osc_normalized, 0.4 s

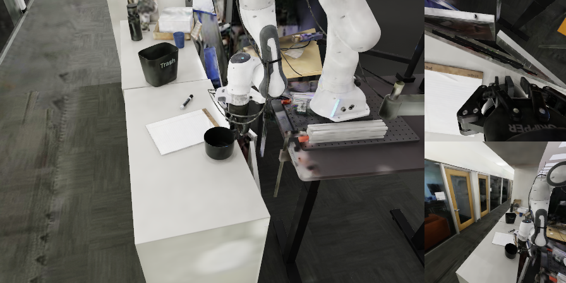R 356 -23 61, 0 0 -100, -49 87 0, 54. Camera 560 1007 957, -7 -74 -67, -99 10 0

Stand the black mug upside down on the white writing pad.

[0.057, -0.069, 0.007, 0.024, -0.031, 0.246, 0.45]
